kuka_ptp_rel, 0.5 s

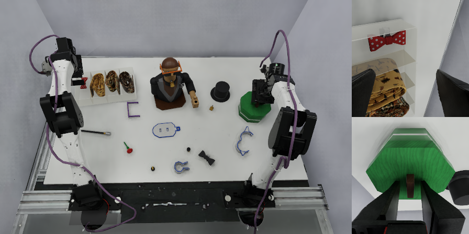R joints -13 106 82 -38 -4 -7, 417 -396 91, 47 -5 -88, 10 100 -1, 36. L joints 13 134 126 -50 -13 -87, 567 443 110, 44 34 -83, 85 14 51, 85. Camera -170 17 962, 50 -3 -87, -2 -100 3

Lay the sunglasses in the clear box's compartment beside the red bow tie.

R: PTP_REL {A1 0.10, A2 0.04, A3 0.31, A4 -0.35, A5 -0.02, A6 -0.22}
L: GRIP(86.4)
